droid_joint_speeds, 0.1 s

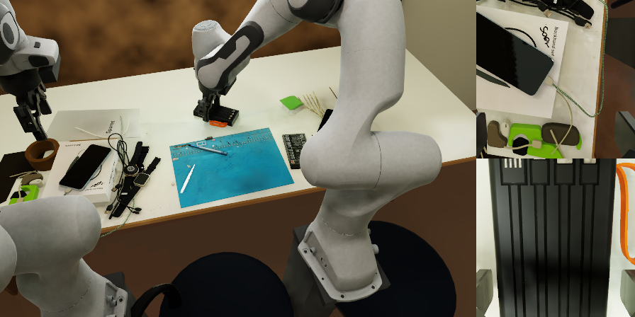R joints -14 43 33 -111 -36 142 125, 577 -114 15, -1 1 -100, -79 62 1, 85. L joints 0 -40 0 -155 1 112 45, 319 312 304, -4 2 -100, -100 1 4, 85. Camera -337 37 849, 62 -17 -76, -26 -96 0

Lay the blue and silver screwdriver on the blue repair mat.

[-0.02, -0.05, 0.04, -0.02, 0.03, -0.04, -0.01, 0.00, 0.00, 0.00, 0.00, 0.00, 0.00, 0.00, 0.00, 0.00]
